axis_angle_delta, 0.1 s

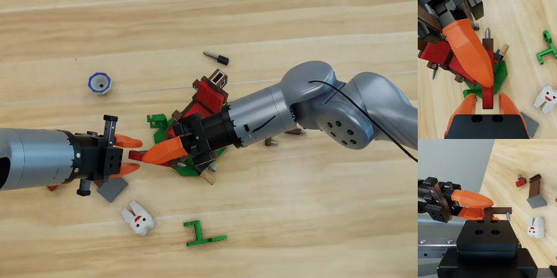R 282 75 228, -17 92 -35, 28 -29 -91, 14. L 288 102 223, 20 -53 -82, -90 23 -37, 26. Camera 138 1 756, 30 -2 -95, -8 -100 0

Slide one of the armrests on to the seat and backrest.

right position: 0.0 0.0 0.0; rotation: -0.42 0.75 -0.51 0.1; gripper: 0.0
left position: 0.0 0.0 -0.2; rotation: 0.76 0.54 0.35 0.1; gripper: 0.0
